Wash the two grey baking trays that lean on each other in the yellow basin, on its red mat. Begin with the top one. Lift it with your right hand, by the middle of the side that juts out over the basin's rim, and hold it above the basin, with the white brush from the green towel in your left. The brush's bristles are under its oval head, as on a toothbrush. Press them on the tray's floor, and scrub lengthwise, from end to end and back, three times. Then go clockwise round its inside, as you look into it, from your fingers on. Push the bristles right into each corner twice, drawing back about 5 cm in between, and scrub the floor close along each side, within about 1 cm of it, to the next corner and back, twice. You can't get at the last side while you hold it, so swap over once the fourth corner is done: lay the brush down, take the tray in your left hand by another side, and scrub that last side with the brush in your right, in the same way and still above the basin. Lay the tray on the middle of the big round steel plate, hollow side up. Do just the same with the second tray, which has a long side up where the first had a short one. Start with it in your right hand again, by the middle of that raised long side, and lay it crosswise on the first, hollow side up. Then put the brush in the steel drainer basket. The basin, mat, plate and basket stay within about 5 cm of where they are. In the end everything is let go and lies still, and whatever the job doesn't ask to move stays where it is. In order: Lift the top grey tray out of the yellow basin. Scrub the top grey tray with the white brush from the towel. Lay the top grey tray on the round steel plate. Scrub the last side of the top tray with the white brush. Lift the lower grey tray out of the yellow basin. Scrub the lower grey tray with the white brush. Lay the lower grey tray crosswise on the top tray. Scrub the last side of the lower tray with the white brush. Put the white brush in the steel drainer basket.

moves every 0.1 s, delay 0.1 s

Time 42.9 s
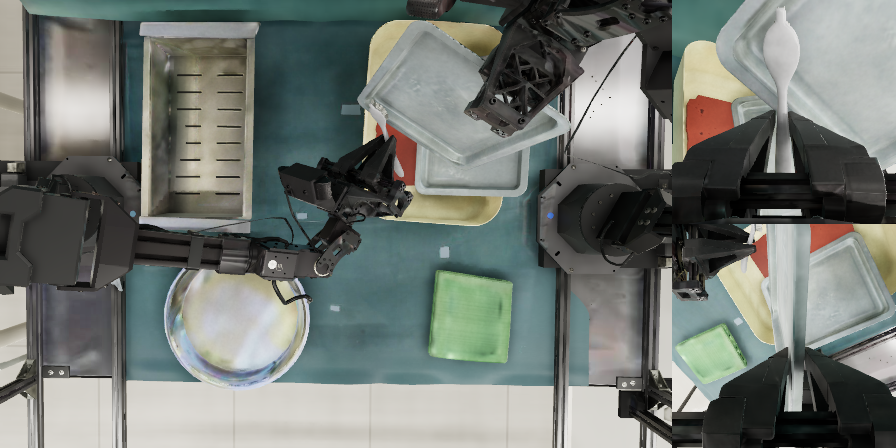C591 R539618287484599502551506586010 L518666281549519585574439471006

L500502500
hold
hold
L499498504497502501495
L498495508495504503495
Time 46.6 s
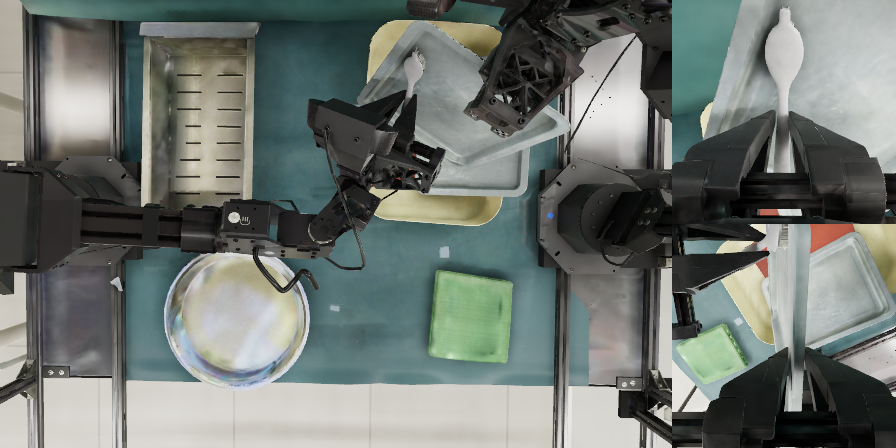C591 R539618287484599502551506586010 L522635289549536579587473458006

L502480500498502496494
L497500495497501496494
L492526493496500497494
L489544493497499499494
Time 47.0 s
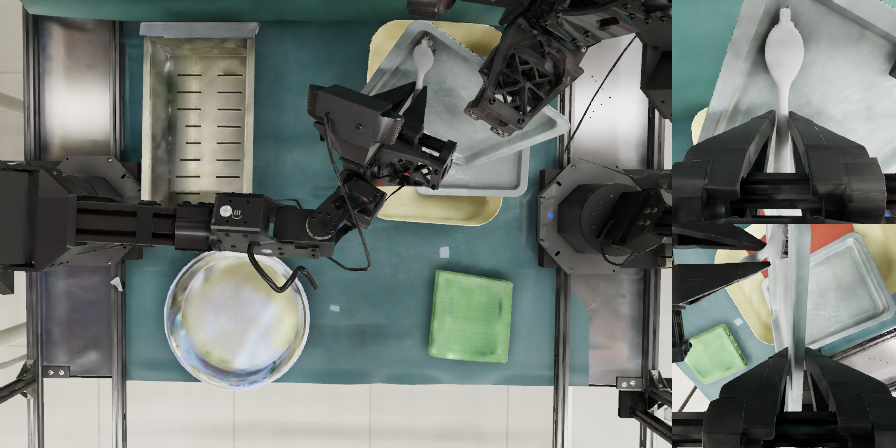C591 R539618287484599502551506586010 L523632289551537578586469459006

L492560490494499494494
L495568487490498489494
L496568486488499486494
L496565487489499486494
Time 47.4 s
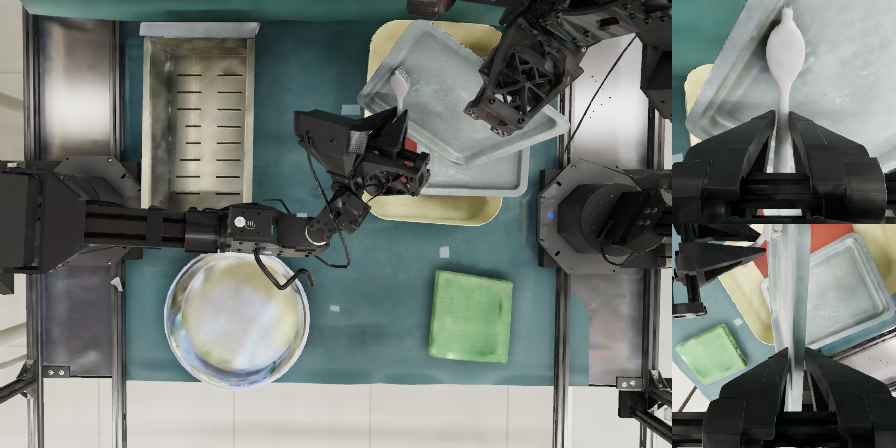C591 R539618287484599503551506586010 L521652286552539576583454467006

L496549491491499490494
L496537493492499494494
L503510495498501499494
L509491495503503503494
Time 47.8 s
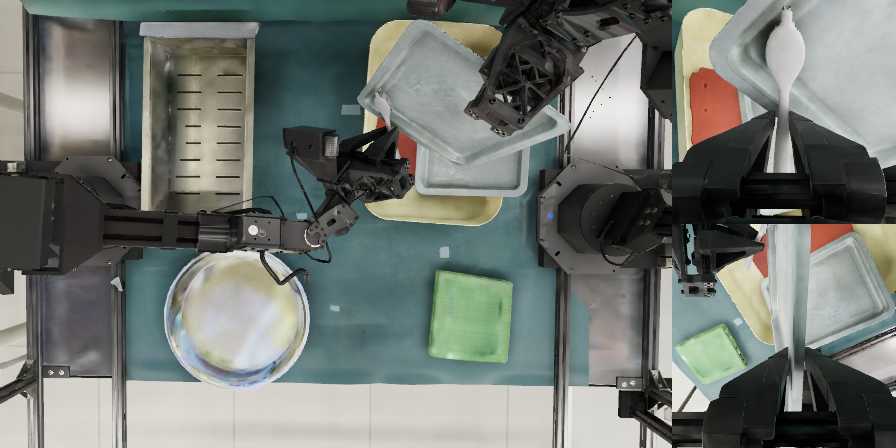C591 R539618287485599503551506586010 L520666284555541573576440476006

L516470497506505507494
L521455497507505509494
L519446501508505512494
L516442504508505514494
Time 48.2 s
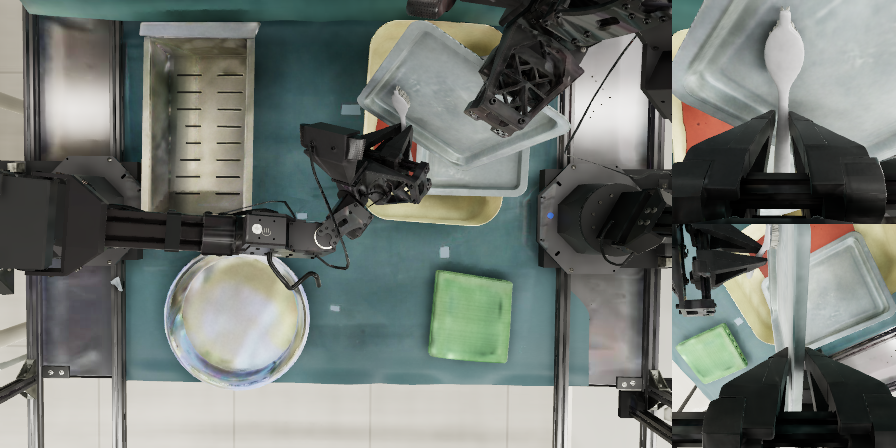C591 R539618287484599502551506586010 L525656283554540574581451467006

L507437507507504511494
L499433511505502507494
L492442515502501504494
L488446516
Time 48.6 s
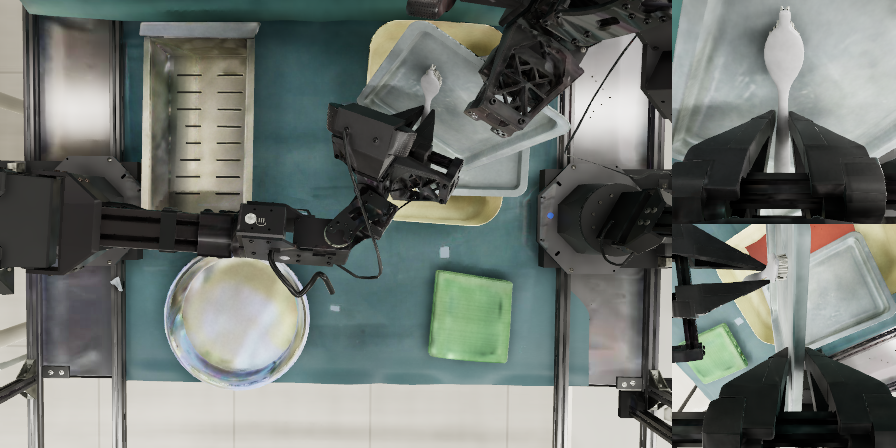C591 R539618287484599502551506586010 L528638285552542574585468459006

L487458513500499498494
L488466510501498497494
L498488499500500498494
L507504490498503498494
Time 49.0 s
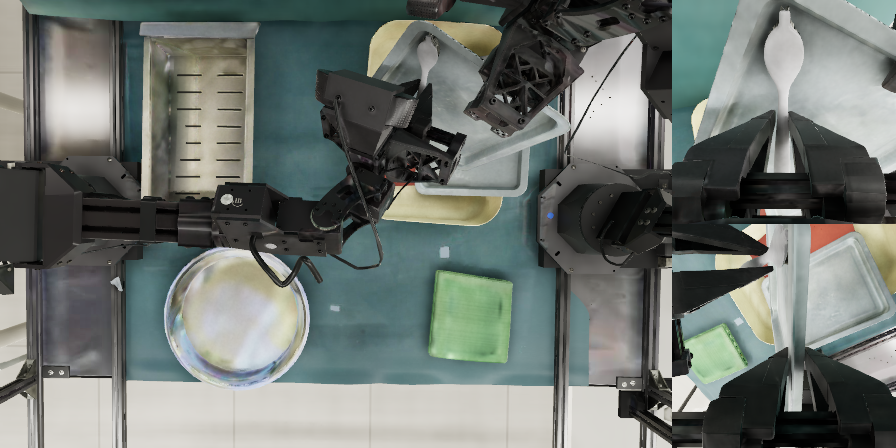C591 R539618287484599502551506586010 L524628289549543576587469461006

L514515484498504498494
L518525481498503500494
L517526481498504501494
L514520484498504500494
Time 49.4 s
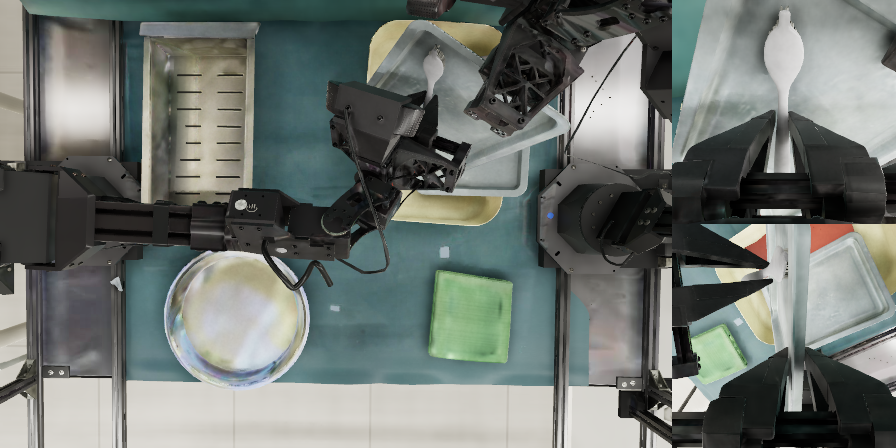C591 R539618287484599502551506586010 L528634286550545574586468461006

L503500496500502499494
L492486505502500500494
L486473512502499499494
L482461515502499498494
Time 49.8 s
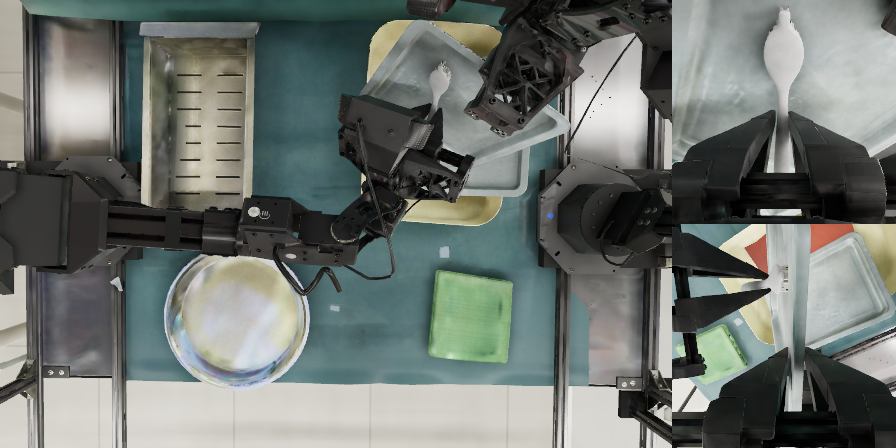C591 R539618287484599502551506586010 L529636285551546573586469460006

L483461516501500497494
L486466512501501496494
L490479498500502497494
L493491485499502499494
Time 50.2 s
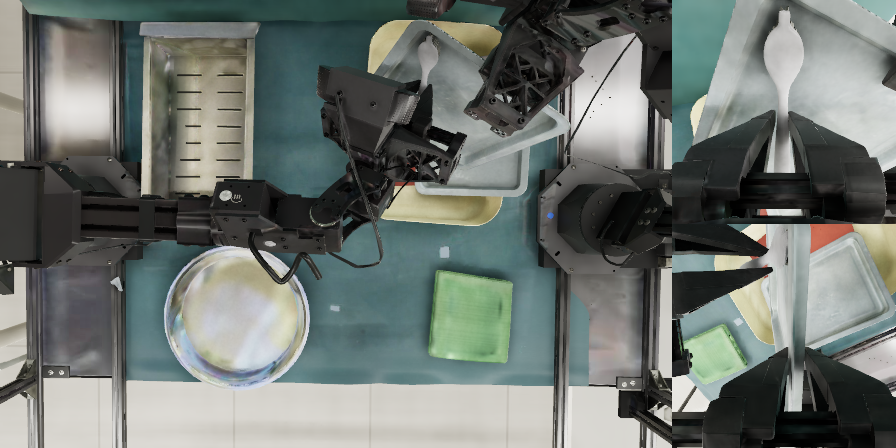C591 R539618287484599502551506586010 L524628289550545574586469460006

L495502482
L497506480499501501494
L499501485
L499498492
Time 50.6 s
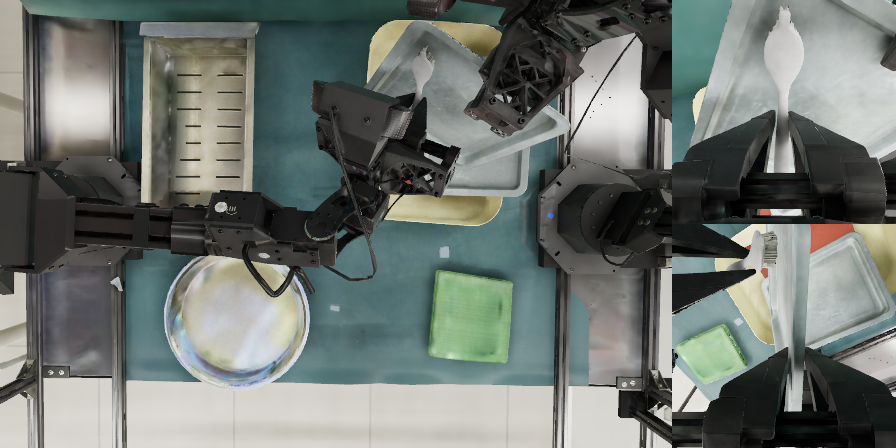C591 R539618287484599502551506586010 L523630285549546574587470461006

L499496496
L500497498
L500497498
L500497498
L500497498
L499496498
L499496498
